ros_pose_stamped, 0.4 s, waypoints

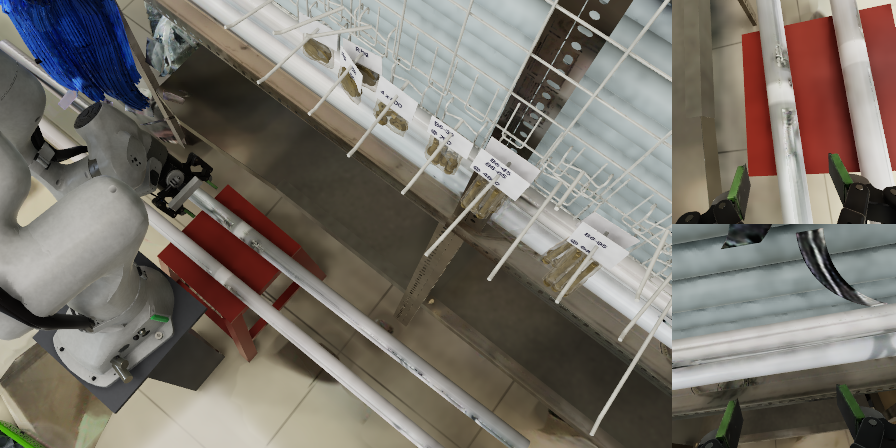R 348 -547 682, 83 0 -55, -1 -100 -2, 88. L 259 467 84, 16 -48 -86, -98 -1 -17, 77. Camera 58 -85 1443, 24 20 -95, 63 -78 0
right_pose: {position: {x: 0.3480, y: -0.5468, z: 0.6824}, orientation: {x: -0.881, y: 0.010, z: -0.472, w: 0.008}}
right_gripper: {position: 0.0876}
left_pose: {position: {x: 0.2586, y: 0.4673, z: 0.0836}, orientation: {x: 0.669, y: -0.696, z: 0.235, w: 0.114}}
left_gripper: {position: 0.0765}

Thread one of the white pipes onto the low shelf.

left_pose: {position: {x: 0.2744, y: 0.4230, z: 0.0008}, orientation: {x: 0.669, y: -0.696, z: 0.234, w: 0.113}}
left_gripper: {position: 0.0762}
